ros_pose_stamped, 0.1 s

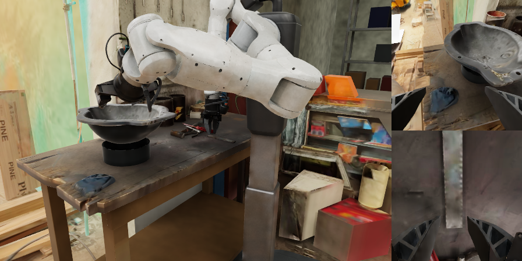R 254 -100 27, 0 0 -100, 24 97 0, 35. L 258 505 263, 71 -40 -57, -49 -87 0, 80. Camera -250 1081 416, 42 -86 -29, -90 -44 0
right_pose: {position: {x: 0.2542, y: -0.1001, z: 0.0274}, orientation: {x: 0.123, y: 0.992, z: 0.001, w: 0.000}}
right_gripper: {position: 0.0345}
left_pose: {position: {x: 0.2580, y: 0.5049, z: 0.2628}, orientation: {x: 0.857, y: -0.226, z: 0.447, w: 0.117}}
left_gripper: {position: 0.0796}

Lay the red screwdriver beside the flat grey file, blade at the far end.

right_pose: {position: {x: 0.2544, y: -0.1002, z: 0.0384}, orientation: {x: 0.124, y: 0.992, z: 0.000, w: 0.001}}
right_gripper: {position: 0.0368}
